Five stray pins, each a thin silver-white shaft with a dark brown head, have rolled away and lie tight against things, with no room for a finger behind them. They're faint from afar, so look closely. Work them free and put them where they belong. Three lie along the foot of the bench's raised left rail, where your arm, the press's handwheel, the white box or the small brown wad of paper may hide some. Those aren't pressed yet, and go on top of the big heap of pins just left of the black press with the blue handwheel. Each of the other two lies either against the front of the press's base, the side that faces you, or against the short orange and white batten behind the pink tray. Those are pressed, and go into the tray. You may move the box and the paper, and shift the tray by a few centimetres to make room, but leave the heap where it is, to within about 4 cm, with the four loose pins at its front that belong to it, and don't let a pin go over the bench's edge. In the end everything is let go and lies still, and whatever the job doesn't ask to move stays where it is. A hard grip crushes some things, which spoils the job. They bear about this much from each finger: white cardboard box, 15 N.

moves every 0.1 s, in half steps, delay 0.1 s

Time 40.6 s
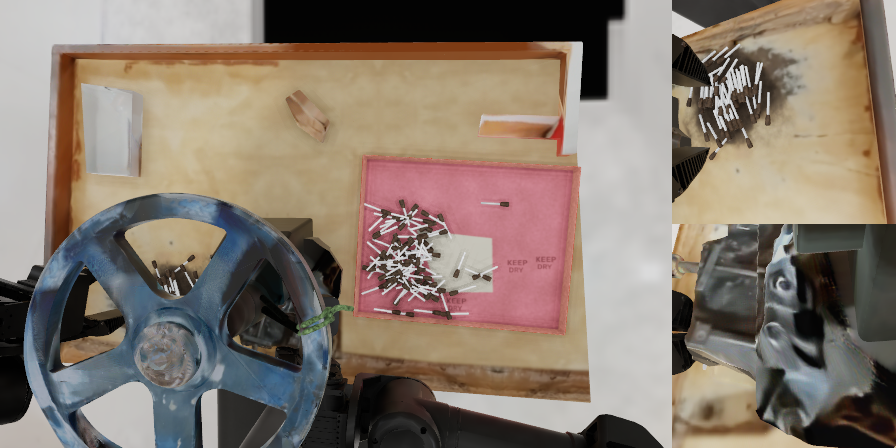C596 R458714198463593506593537495000e562648171 L404694221526597495518501598052e331640170

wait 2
R500504498
R500508498
R500506498
R502506498
R502506498
R502506498
R502506498
R502506498
R502506498
R502506498
R502506498
R502506498
R502506498
R502506498
R502506498
R510506500
R518506499
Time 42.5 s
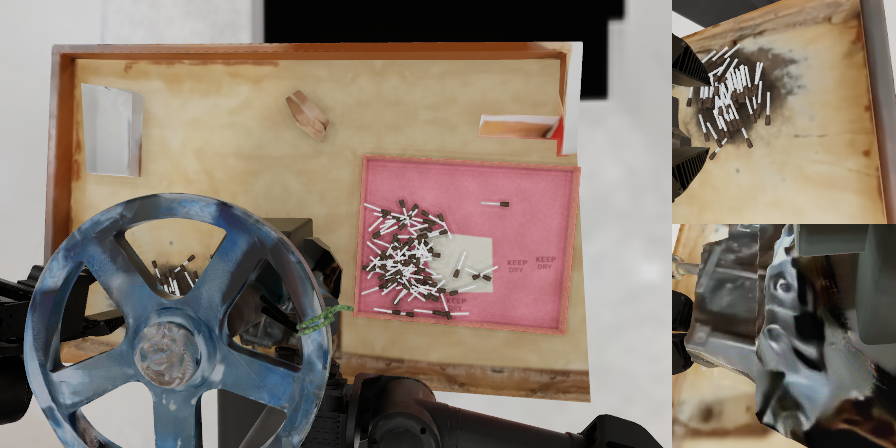C596 R458714198463593507593538496000e562647170 L404694221526597495518501598052e331640170

R536506500
R552506502
R556504501
R556504503
R554504503
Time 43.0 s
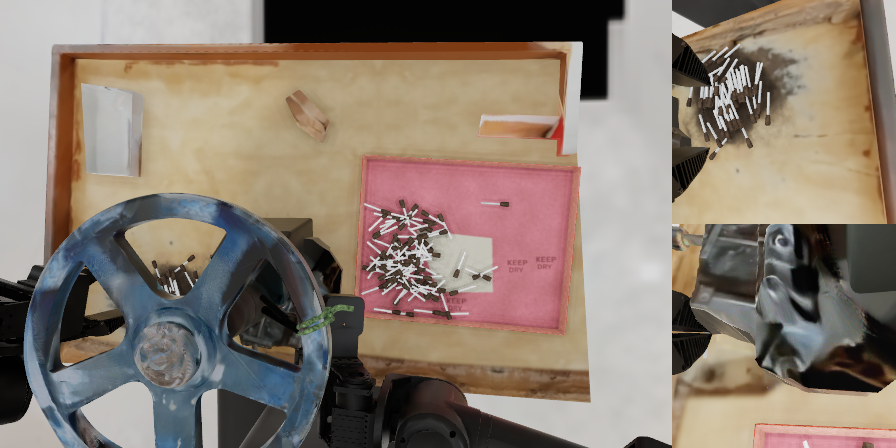C596 R466714199462592506592538496000e568642166 L404694221526597495518501598052e331640170

R554504501
R556504501
R556504503
R536486498500500494540
R518470491500500490540
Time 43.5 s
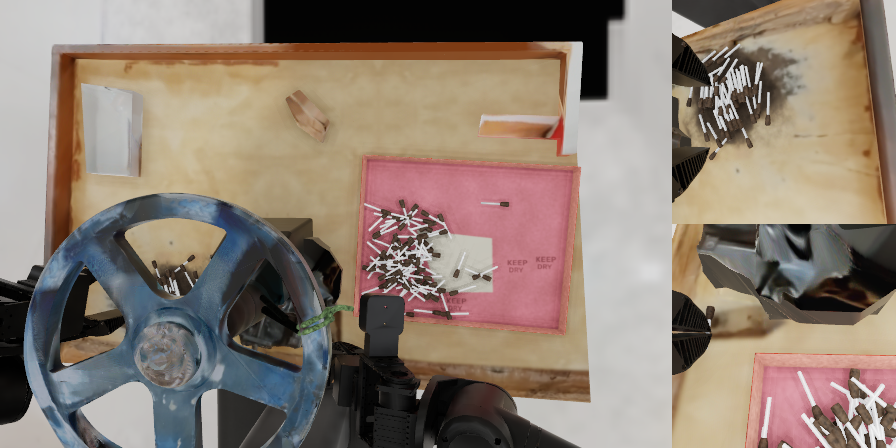C596 R478714199463593506593537496002e574634161 L404694221526597495518501598052e331640170

R499466486499498482540
R497472488501500474528
R489472484501498470516
R491474480498498466508
R487476483499498470500
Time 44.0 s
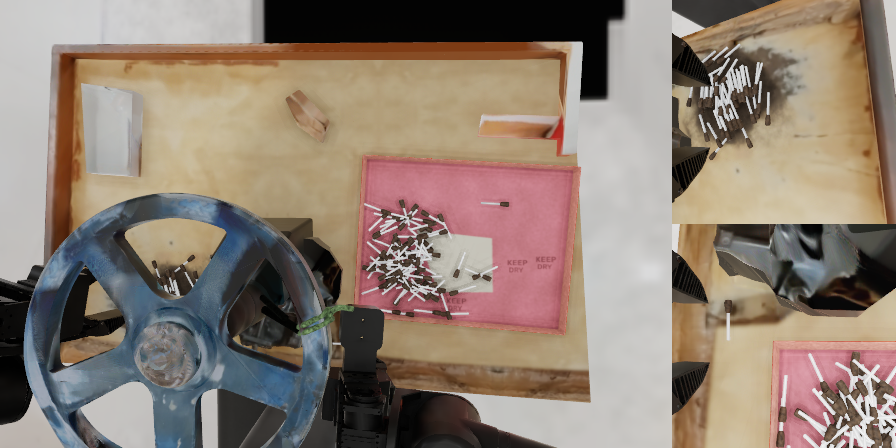C596 R481708196486599506599514495049e570636166 L404694221526597495518501598052e331640170

R489480484499498476500
R492488492499498488500
R498494498e493478526
Re498490508
hold
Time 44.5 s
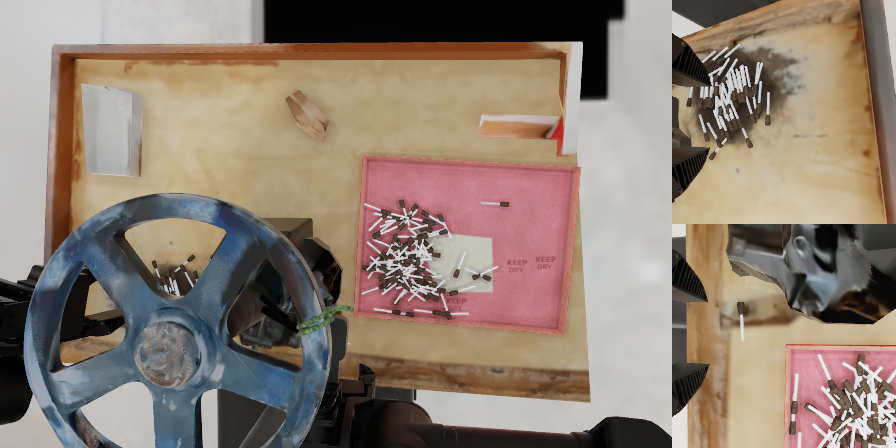C596 R480705194500600505600500496050e563638177 L404694221526597495518501598052e331640170

hold
hold
R494502508504490500500
R491508518506482500500
R491520524506482500500
R493530522506486500500e491482524
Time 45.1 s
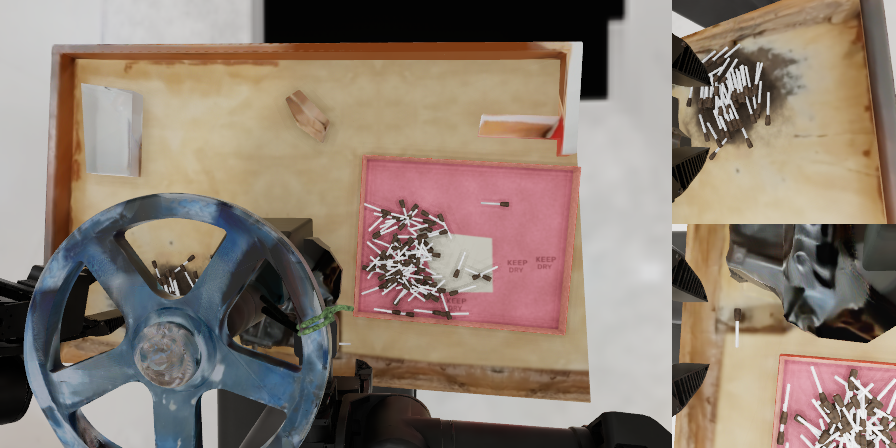C596 R478706196500600507600500504050e563638179 L404694221526597495518501598052e331640170

R497536514502492500500e491482522
R502538510
R502530506
R500520504
R500516504
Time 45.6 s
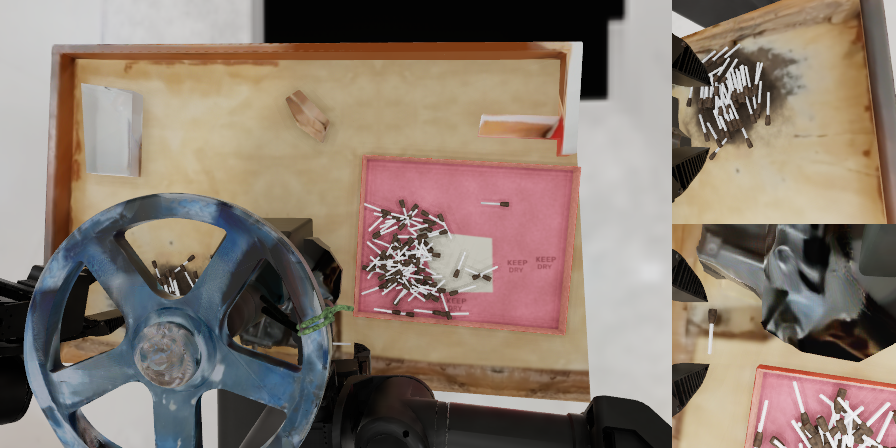C596 R478713199499600509600500509050e561636182 L404694221526597495518501598052e331640170

R500516502e495486514
R500510500500500500493e495482516
R502500502502500498493
R500498500500500500483
R500498500500498500486
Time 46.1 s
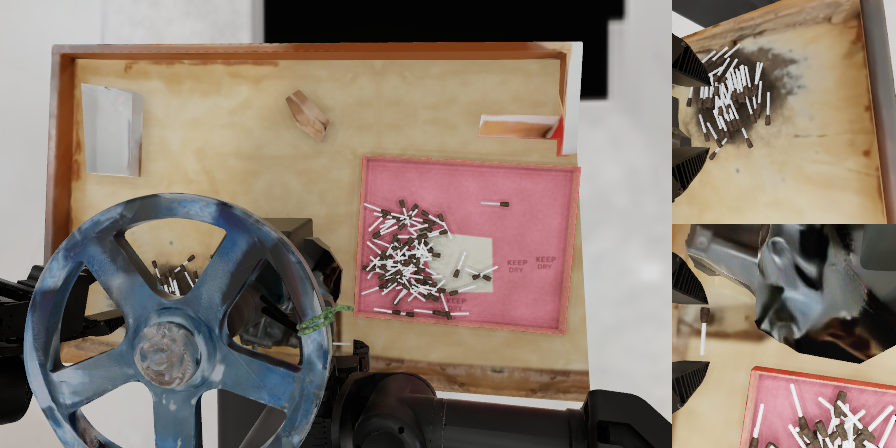C596 R477715199499600509600500509045e560634183 L404694221526597495518501598052e331640170

R502500500500500498490e498488508
R502500500500500498495e498488508
R506484496500500500495
R510468490500500500495
R524448493502500500505
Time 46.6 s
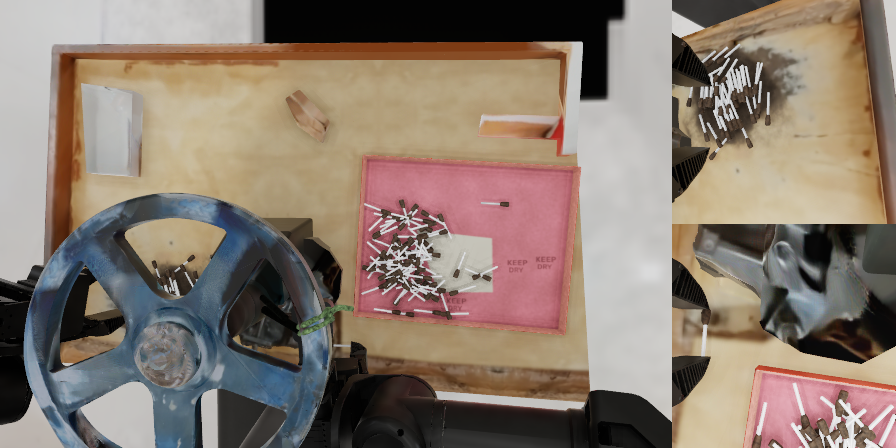C596 R478713198499600509600500509039e561632184 L404694221526597495518501598052e331640170

R534436498
R524458505e523458487
R506484506e506476502
hold
hold
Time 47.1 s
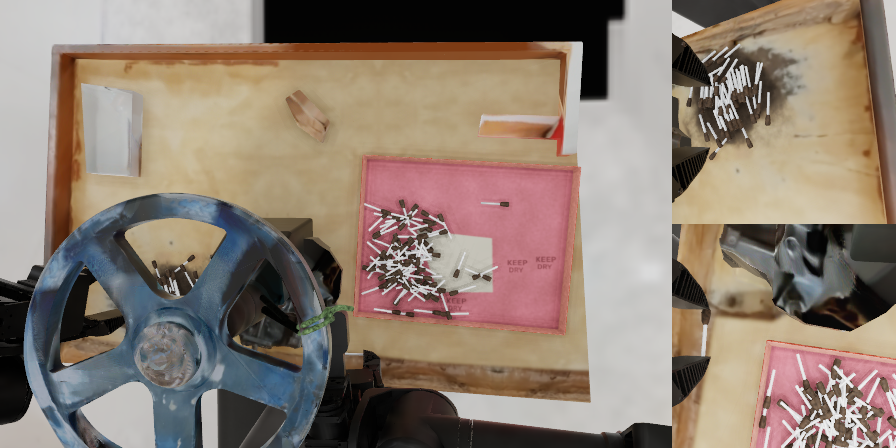C596 R483705198499600510600500509039e566625180 L404694221526597495518501598052e331640170

hold
R523494519
R548488540
R579488558500506498500
R591490558498506500500
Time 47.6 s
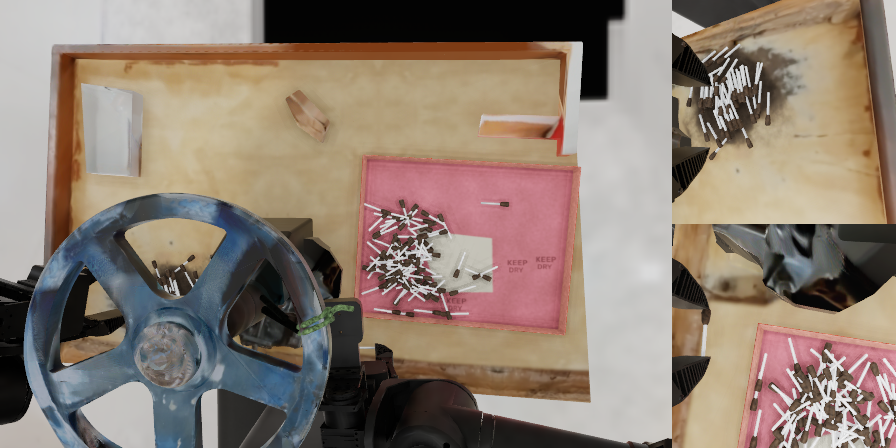C596 R489703202499600508600500510039e569622177 L404694221526597495518501598052e331640170

R602496549498510500500
R608498541496512498500
R610502531494512498500
R608502533496512498500
R607504529494512498500
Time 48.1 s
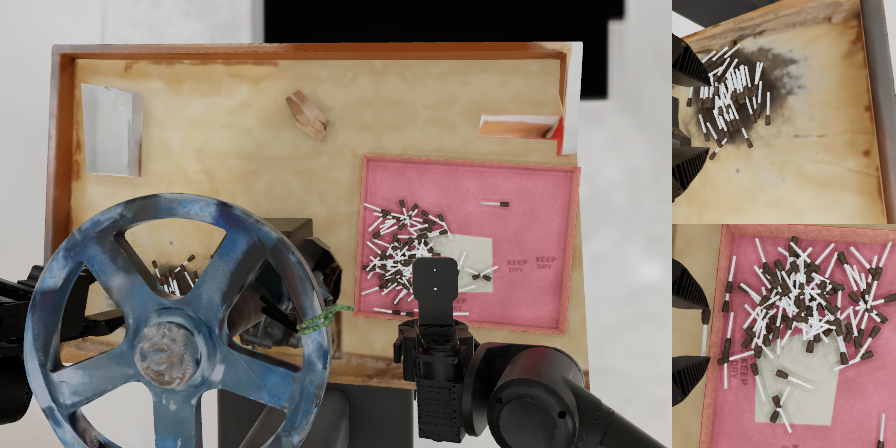C596 R514703211500600504600500503039e577615164 L404694221526597495518501598052e331640170

R607506529494512500500
R595512528496510500500
R581516524498508498500
R559530517498506498500
R547542514
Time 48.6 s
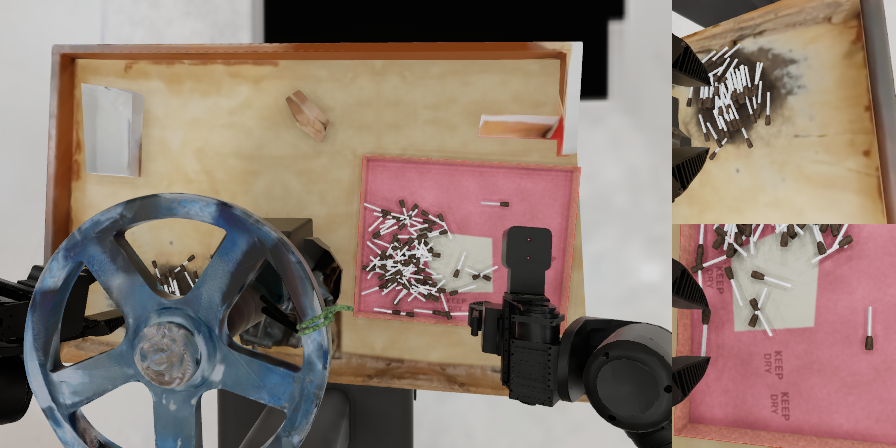C596 R536707217500600500600500496039e579614159 L404694221526597495518501598052e331640170

R526540505
R512528501
R504514500500500500514
R502506500500500500514
R502502500500500500511
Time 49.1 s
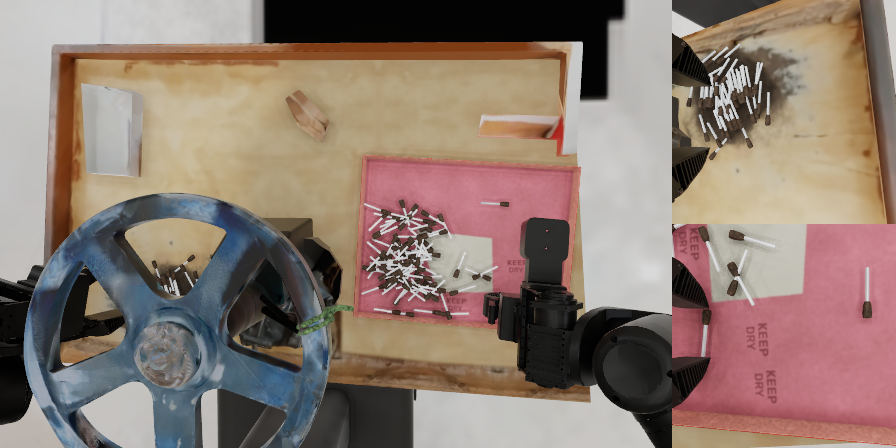C596 R541713218500600499600500495040e578615160 L404694221526597495518501598052e331640170

R502502500500500500505
hold
hold
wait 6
R502476504
R506454510
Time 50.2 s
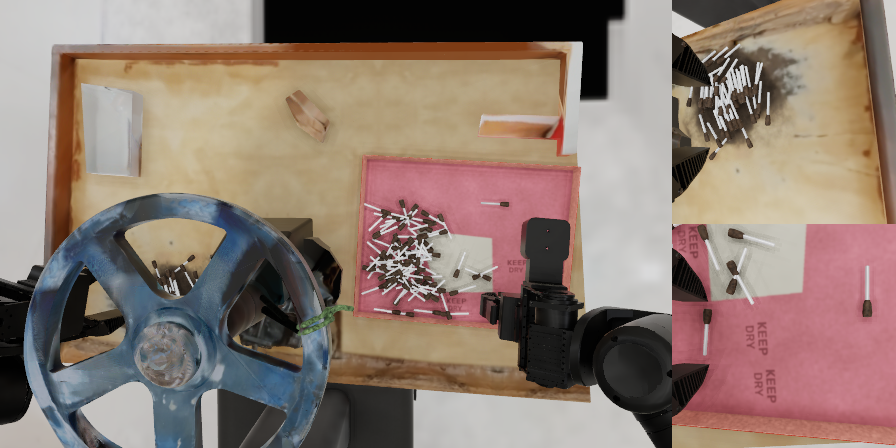C596 R541713218500600499600500495051e578615160 L404694221526597495518501598052e331640170

R513438525
R519436531
R522436537
R522440541
R513464529
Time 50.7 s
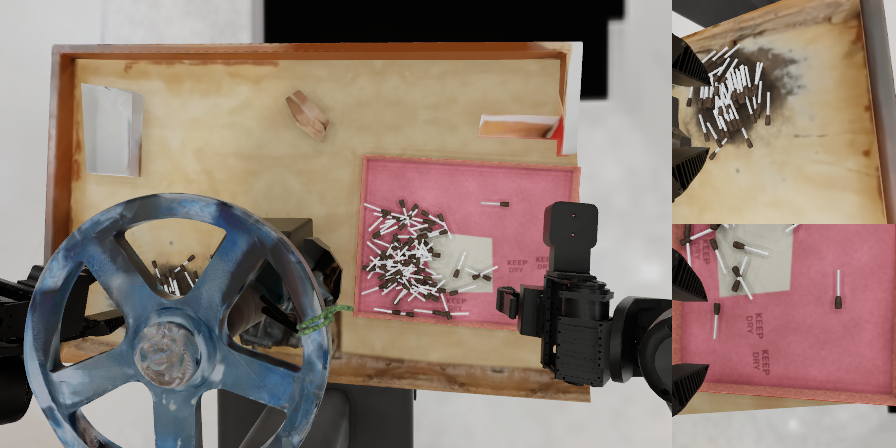C596 R545699223500600498600500495051e578612160 L404694221526597495518501598052e331640170

R505486514
R498496502
R498496502
hold
hold
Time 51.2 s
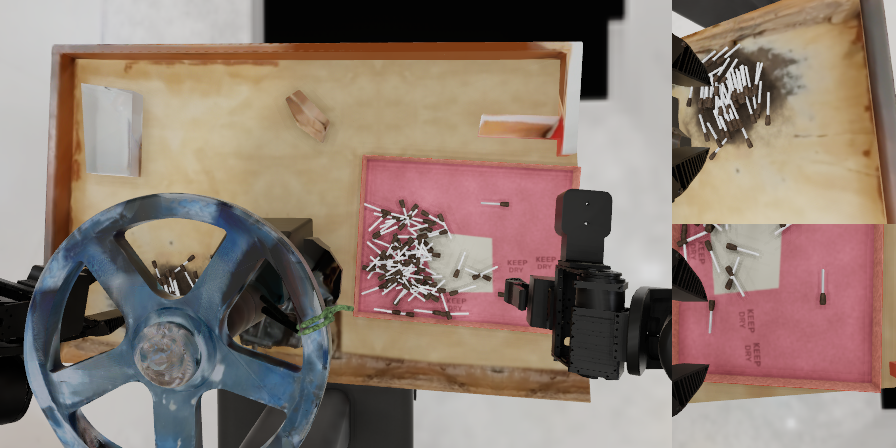C596 R547696226500600499600500495051e578612162 L404694221526597495518501598052e331640170

hold
hold
hold
hold
hold
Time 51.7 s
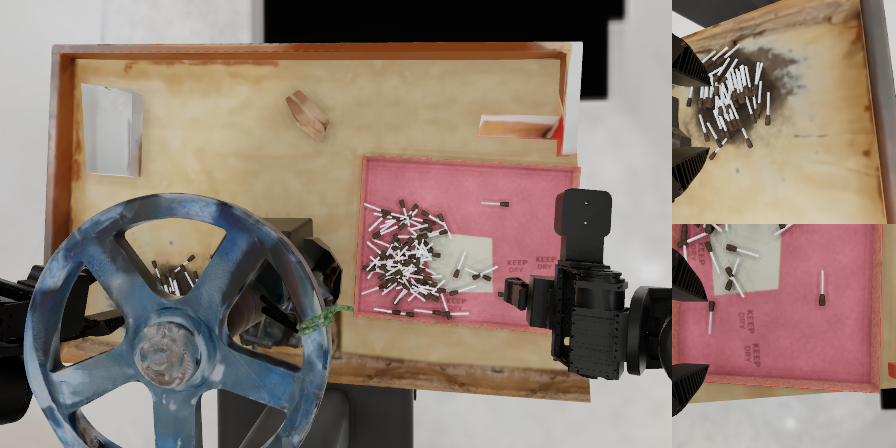C596 R546696226500600499600500495051e578611162 L404694221526597495518501598052e331640170

hold
hold
hold
hold
hold
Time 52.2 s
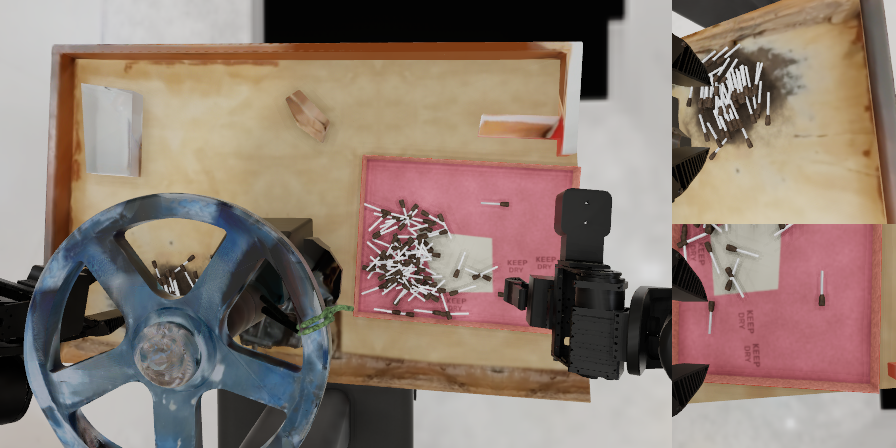C596 R546696226500600499600500495051e578611162 L404694221526597495518501598052e331640170

done
